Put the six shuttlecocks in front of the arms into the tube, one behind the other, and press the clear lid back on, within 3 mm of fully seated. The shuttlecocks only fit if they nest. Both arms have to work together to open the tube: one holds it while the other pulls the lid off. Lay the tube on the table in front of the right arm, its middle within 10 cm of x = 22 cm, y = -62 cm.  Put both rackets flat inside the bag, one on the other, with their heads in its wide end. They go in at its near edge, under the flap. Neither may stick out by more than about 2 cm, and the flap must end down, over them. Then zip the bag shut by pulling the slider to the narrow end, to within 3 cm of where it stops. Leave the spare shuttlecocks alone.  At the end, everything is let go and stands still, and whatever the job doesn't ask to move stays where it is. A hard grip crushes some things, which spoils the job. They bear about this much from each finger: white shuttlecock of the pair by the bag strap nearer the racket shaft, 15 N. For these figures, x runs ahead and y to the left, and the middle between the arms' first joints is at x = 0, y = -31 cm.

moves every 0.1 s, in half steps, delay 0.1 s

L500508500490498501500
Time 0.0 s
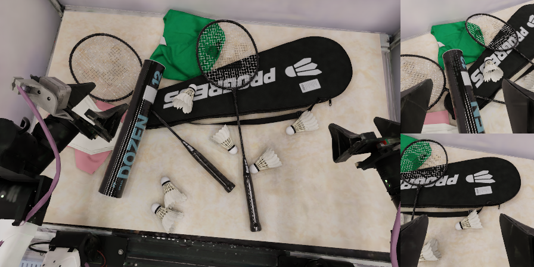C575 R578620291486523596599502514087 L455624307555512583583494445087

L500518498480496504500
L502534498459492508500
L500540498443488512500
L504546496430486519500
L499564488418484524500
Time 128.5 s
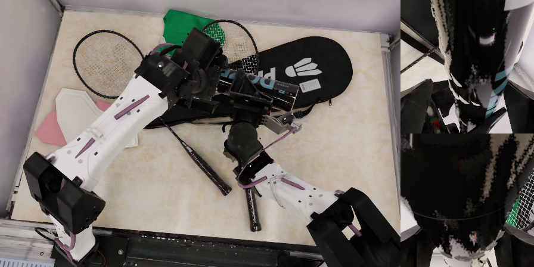C575 R528649327533504594513599491062 L512650327528586542523451584086

L483438474
L492474485
L499496492
L502498496
L504496500
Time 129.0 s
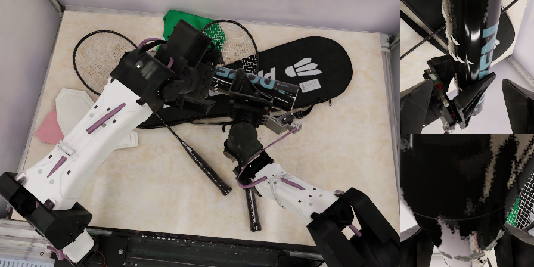C575 R528649327533504594512599491062 L509639323529585544522450584086

L504494500
L504494500
L504494500
L504494500
L504494502
L502496502
L502496502
hold
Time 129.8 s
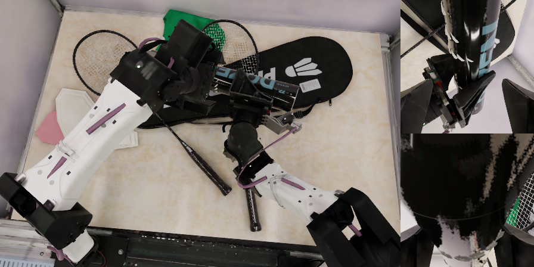C575 R528649327533504594512599491062 L509639323529585544522449583087

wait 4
R517504486490496501490
R533508473482494500490
R567514443462486500490
R599514422448482503490
R619524404432478503490
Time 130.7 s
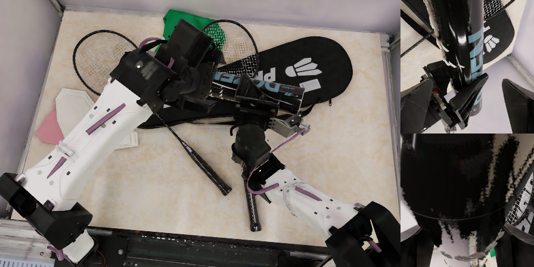C575 R533649323529513595514597482062 L509639323529585544522449583087

R622544391422476502490
R615574382409470499490
R608604371399466496490
R605616361393462496490
R600604355395460498490
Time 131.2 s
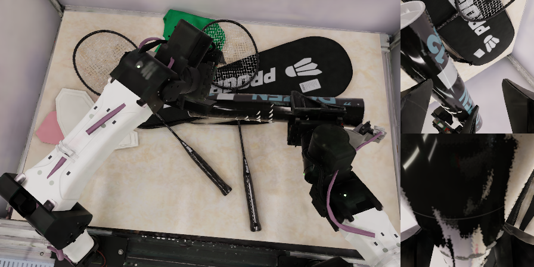C575 R561647306520548586514585450062 L509639323529585544522449583087

R594576356400456502490
R590558354404454505490
R588552351406452507490
R587556347404452507490
R579566345404452509490
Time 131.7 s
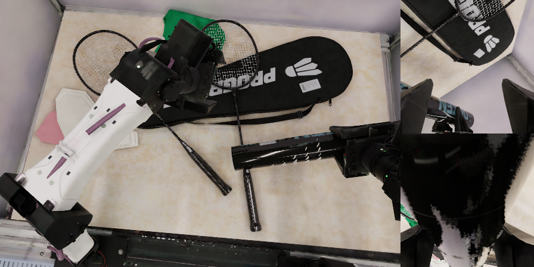C575 R588655286511584552522549416062 L509639323529585544522449583087

R575560348409454513490
R559562366421458514490
R547564383431464513490
R523576407449470511490
R513584428461476510490
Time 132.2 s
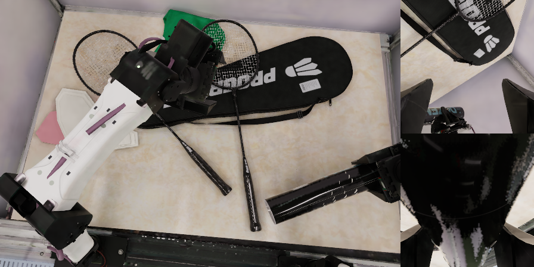C575 R605665267502599513535511407062 L509639323529585544522449583087

R501596448473482507490
R498610460478490506490
R497602472482492504490
R498588480488494503490
R498564484490496503490
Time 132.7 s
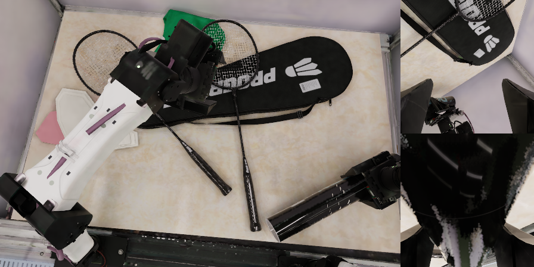C575 R606680262499600503542503409062 L509639323529585544522449583087

R496550480490496503490
R494534477488496503490
R491526475488498503490
R491522475486498505490
R491520475486498505490
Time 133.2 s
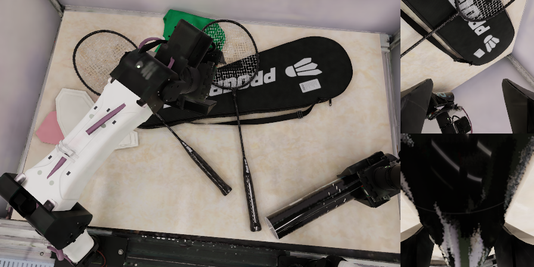C575 R607686263500600504543504410062 L509639323529585544522449583087

R491518475486498505525
R491518475486498505525
R491514475488498503524
R492510477490498503500
R494504482492498501500
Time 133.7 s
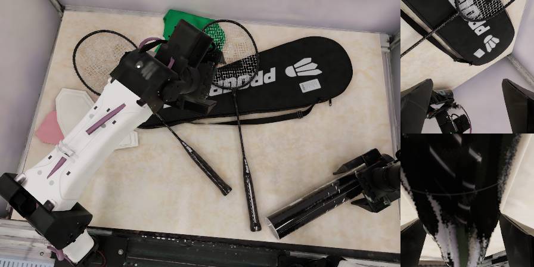C575 R607688261498600501543502410086 L509639323529585544522449583087

R497500488
R497500492
R497500494
R498500496
R498500496
